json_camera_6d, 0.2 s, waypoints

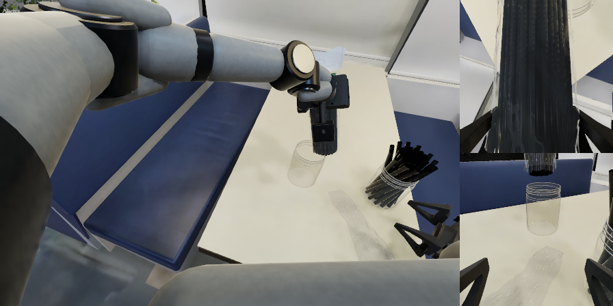R 441 155 565, -69 -46 56, 73 -49 48, 89. L 237 -128 581, 40 6 92, -92 4 40, 65. Base. Camera 648, 0 -69 -72
{"right": {"position": [0.441, 0.155, 0.565], "rotation": [-0.056, -0.738, -0.673, 0.726, -0.493, 0.480], "gripper": 0.089}, "left": {"position": [0.237, -0.128, 0.581], "rotation": [0.014, 0.997, -0.074, -0.917, 0.042, 0.396], "gripper": 0.065}, "base": [0.000, 0.000, 0.000]}

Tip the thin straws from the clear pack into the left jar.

{"right": {"position": [0.442, 0.156, 0.565], "rotation": [-0.050, -0.736, -0.675, 0.728, -0.490, 0.481], "gripper": 0.089}, "left": {"position": [0.243, -0.128, 0.582], "rotation": [-0.046, 0.999, -0.023, -0.914, -0.033, 0.405], "gripper": 0.063}, "base": [0.000, 0.000, 0.000]}
